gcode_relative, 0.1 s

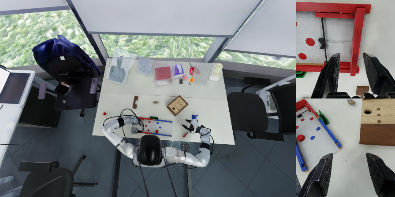R 223 -274 115, 47 70 -54, 77 -62 -13, 49. L 204 115 54, -1 -2 -100, 5 100 -2, 35. Camera 70 26 1122, 32 0 -95, 5 -100 1

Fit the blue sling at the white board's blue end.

T1 G91 G1 X-2.2 Y-11.6 Z5.6 A-2.3 B1.6 C-3.1 S50.0
T2 G91 G1 X4.2 Y-11.2 Z0.8 A-2.2 B1.1 C3.1 S37.9
